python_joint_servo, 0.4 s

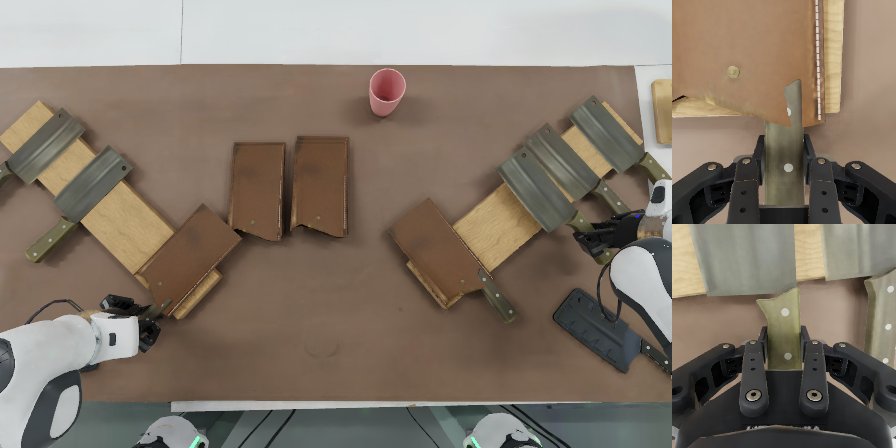R joints 32 -3 -50 -135 5 138 -51, 507 -543 74, 12 7 -99, 52 -85 0, 34. L joints -26 -35 26 -168 13 139 35, 336 399 42, 6 -9 -99, -71 -71 2, 32. Camera 436 -8 860, 12 0 -99, -1 -100 0
right.servo_j([0.555, -0.045, -0.864, -2.348, 0.086, 2.416, -0.889])
right.gripper.move(0.034)
left.servo_j([-0.457, -0.608, 0.454, -2.924, 0.230, 2.429, 0.614])
left.gripper.move(0.032)

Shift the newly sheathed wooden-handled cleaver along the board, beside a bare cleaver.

right.gripper.move(0.000)
left.servo_j([-0.629, -0.492, 0.720, -2.656, -0.014, 2.092, 0.838])
left.gripper.move(0.000)
